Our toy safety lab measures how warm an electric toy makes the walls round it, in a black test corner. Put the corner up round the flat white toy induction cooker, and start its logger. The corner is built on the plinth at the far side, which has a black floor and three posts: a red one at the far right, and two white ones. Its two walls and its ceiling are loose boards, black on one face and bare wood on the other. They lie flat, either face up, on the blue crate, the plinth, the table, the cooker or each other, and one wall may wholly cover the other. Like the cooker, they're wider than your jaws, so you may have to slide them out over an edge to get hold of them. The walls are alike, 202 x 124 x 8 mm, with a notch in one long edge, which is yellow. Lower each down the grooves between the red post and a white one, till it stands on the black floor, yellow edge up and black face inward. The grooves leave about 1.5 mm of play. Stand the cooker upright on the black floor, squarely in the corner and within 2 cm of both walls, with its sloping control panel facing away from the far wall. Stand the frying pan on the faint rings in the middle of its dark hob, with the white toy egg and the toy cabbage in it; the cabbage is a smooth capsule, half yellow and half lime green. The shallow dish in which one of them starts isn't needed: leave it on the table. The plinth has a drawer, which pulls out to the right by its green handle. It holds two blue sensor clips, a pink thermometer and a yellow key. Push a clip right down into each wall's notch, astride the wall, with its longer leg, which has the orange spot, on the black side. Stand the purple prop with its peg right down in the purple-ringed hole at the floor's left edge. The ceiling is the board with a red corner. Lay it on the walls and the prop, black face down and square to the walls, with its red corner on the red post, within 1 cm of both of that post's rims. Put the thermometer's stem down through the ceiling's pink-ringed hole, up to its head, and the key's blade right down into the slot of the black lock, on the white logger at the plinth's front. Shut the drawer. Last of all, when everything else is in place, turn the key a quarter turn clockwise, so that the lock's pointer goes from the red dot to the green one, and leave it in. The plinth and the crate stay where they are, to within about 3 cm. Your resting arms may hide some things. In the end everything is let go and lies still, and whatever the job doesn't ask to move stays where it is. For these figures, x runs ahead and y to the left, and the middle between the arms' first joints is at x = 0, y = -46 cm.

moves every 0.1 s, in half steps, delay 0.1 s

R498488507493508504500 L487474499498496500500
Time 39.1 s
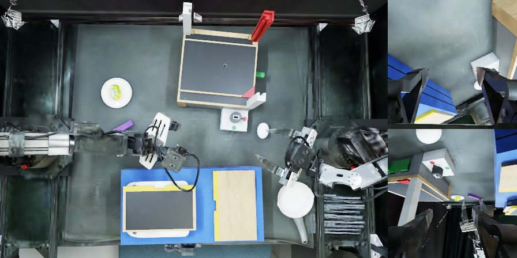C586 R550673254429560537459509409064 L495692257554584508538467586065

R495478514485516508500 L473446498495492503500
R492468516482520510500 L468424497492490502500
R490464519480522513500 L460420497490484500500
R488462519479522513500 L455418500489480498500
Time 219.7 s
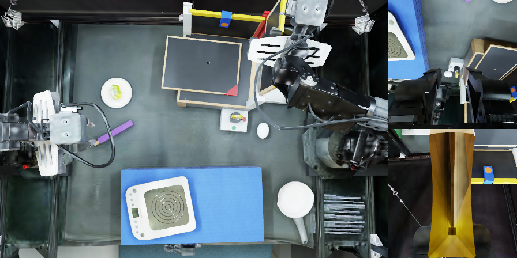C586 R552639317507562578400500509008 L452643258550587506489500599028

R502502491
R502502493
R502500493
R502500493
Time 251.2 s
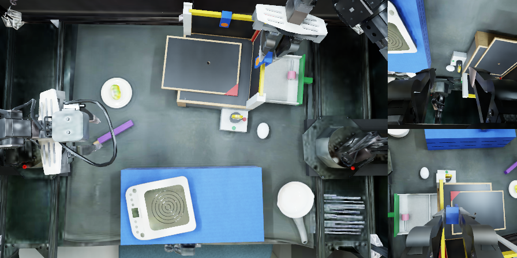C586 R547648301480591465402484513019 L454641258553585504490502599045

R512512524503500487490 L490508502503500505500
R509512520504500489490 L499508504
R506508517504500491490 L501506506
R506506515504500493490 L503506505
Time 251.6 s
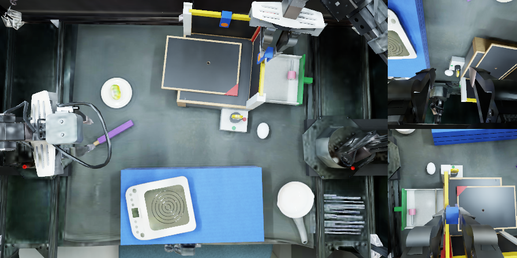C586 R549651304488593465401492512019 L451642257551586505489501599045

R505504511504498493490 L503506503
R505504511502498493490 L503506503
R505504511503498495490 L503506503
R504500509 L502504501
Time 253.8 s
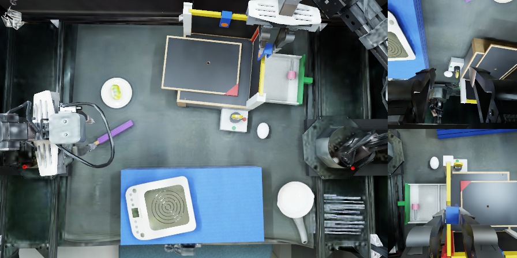C586 R550654307494594466401497511019 L451643258550586506489500599045

R501528498
R501530496
R503526495
R505522495
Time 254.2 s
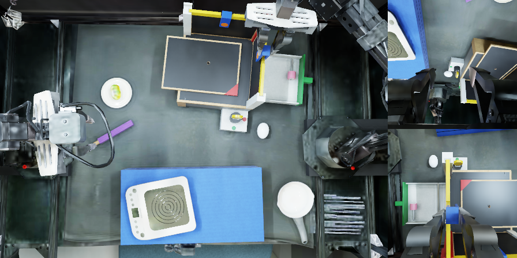C586 R550657308493594467401497511019 L451643258550586506489500599045

R507516496
R509512496
R512510497
R514510497
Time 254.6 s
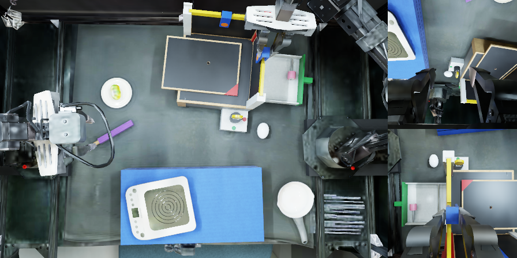C586 R550659307494594467401497510019 L451643258550586506489500599045

R512514497
R510518500
R506522501
R506522501
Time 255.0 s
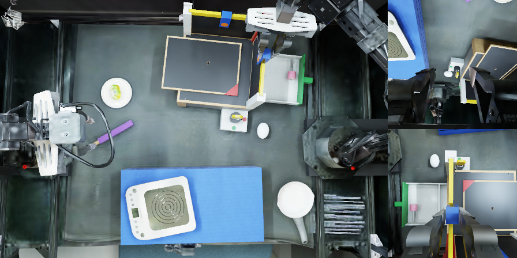C586 R551660307494594467401497510019 L451643258550586506489500599045

R506524501
R506524499
R506520499
R504514499
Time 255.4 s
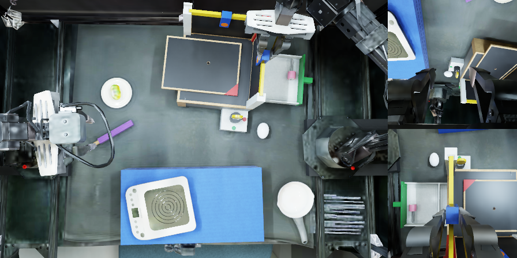C586 R551662307494594467401497510019 L451643258550586506489500599045

R502512500
R502512500
R502512500
R502512500
R502508500
R502506500
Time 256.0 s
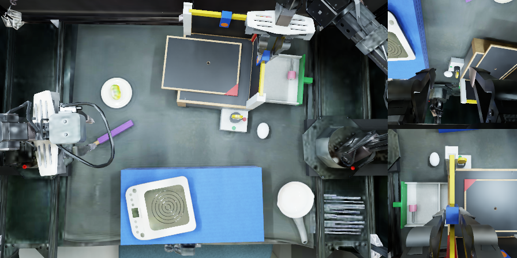C586 R551663307494594467401497510019 L451643258550586506489500599045

R502504500
R502504500
hold
hold
hold
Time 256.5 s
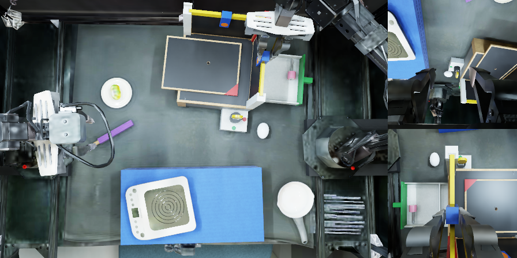C586 R552664307494594466401497510019 L451643258550586506489500599045

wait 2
R500506500
R500514500
R499512502
R498514500
R500514500
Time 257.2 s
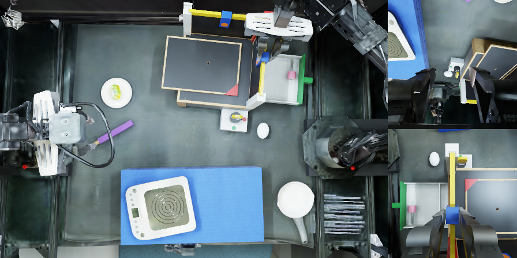C586 R552666307494594466401498510019 L451643258550586506489500599045

R500512500
R500512500
R500514500
R498510500
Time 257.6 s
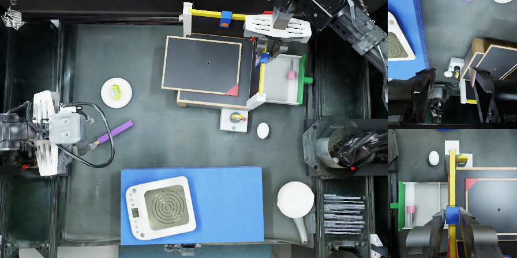C586 R552667307494594466401497511019 L451643258550586506489500599045

R498508500
R498508500
R498508500
R498508500
R498508500
R498508500
R498508500
R498508500
R498508500
R498508500
R498510500
R498508500
R498508500
R498510500501500498514 L511502522485494497500
R498510500501500498514 L522504540470490493500
R498478499501500498512 L527510561461484491500
